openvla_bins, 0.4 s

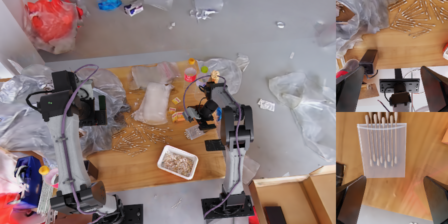R 165 63 1059, -42 64 64, -41 -77 50, 87. L -275 40 755, 0 10 100, 100 -7 1, 87. Camera 953, -2 -55 -84

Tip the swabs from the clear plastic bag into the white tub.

128 129 128 127 128 129 255 128 128 128 128 128 128 255
